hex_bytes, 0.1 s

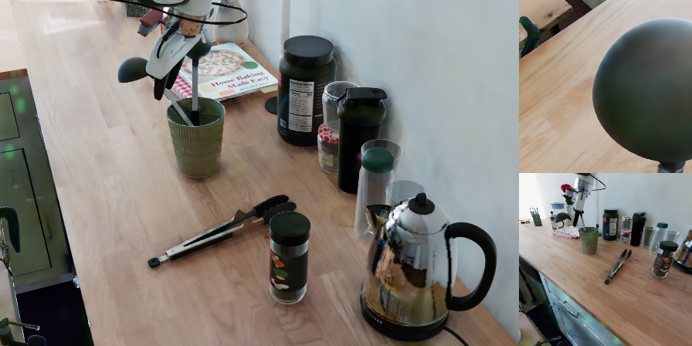R -204 711 1308, -32 94 12, 33 -1 94, 46. Camera 893, 0 58 81, 100 0 0

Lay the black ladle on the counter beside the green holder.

80080080080080080076E
